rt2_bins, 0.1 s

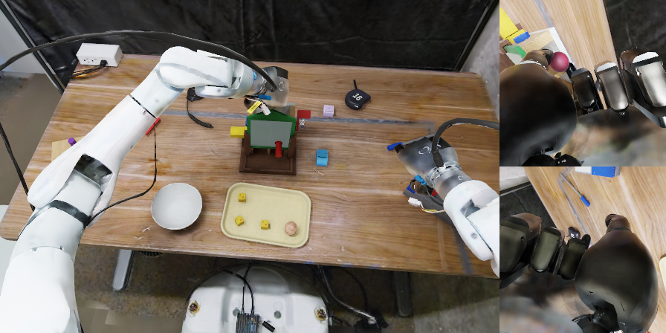R 437 -325 239, 29 -22 -93, -95 -15 -26, 36, tips 3 -135 244, 3 -180 244, 13 -139 144, 30 -147 140, 45 -146 122. L 641 12 217, 51 28 -82, 48 -88 0, 21, tips -38 144 237, -39 174 237, -17 145 149, 0 151 138, 18 158 128. Camera 38 19 900, 52 2 -86, 4 -100 0

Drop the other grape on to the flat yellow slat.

0 128 128 128 128 128 128 153 128 128 128 128 128 128 128 128 128 128 128 128 128 128 128 128 128 128 128 128 128 202 128 128 128 128 128 128 128 128 128 128 128 128 128 128 128
